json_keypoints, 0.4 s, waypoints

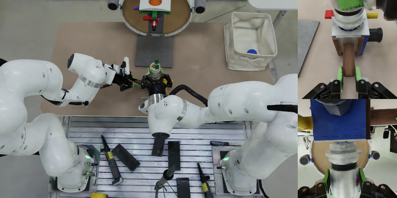R 358 12 166, 97 7 -24, -7 100 1, 52. L 350 109 70, 8 -74 -67, -99 -10 -1, 24. Camera -245 18 1165, 42 2 -91, 2 -100 -1
{"right": {"points": [242.1, 3.2, 194.0, 361.0, -24.2, 165.2, 355.7, 48.1, 165.9]}, "left": {"points": [340.2, 198.1, 150.0, 328.2, 106.8, 70.0, 372.1, 111.5, 70.3]}}

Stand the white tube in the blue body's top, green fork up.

{"right": {"points": [241.9, 3.1, 187.9, 359.4, -4.7, 159.4, 356.9, 28.6, 159.7]}, "left": {"points": [340.1, 198.2, 150.0, 340.2, 108.1, 70.1, 360.1, 110.2, 70.2]}}
